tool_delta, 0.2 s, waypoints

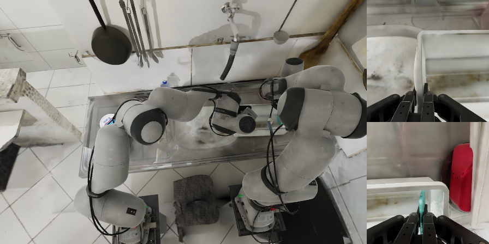R 533 1009 596, 20 97 -14, 98 -20 0, 7. L 265 1039 529, 8 88 46, 100 -7 -3, 14. Camera 1135, -2 88 47, 100 2 0

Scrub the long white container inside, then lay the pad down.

R491497498499501501494 L505497500501501500486
